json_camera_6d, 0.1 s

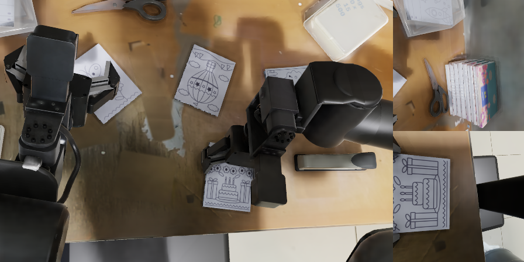R 63 80 748, -29 53 80, -96 -16 -24, 93. L -188 -112 574, -7 -70 71, 96 15 24, 107. Camera 706, 27 -17 -95
{"right": {"position": [0.063, 0.080, 0.748], "rotation": [-0.003, 0.834, -0.552, -0.956, -0.164, -0.242], "gripper": 0.093}, "left": {"position": [-0.188, -0.112, 0.574], "rotation": [0.276, -0.697, -0.662, 0.958, 0.148, 0.244], "gripper": 0.107}}

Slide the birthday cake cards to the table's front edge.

{"right": {"position": [0.089, 0.082, 0.755], "rotation": [0.074, 0.842, -0.534, -0.962, -0.080, -0.259], "gripper": 0.088}, "left": {"position": [-0.188, -0.112, 0.574], "rotation": [0.276, -0.697, -0.662, 0.958, 0.148, 0.244], "gripper": 0.107}}
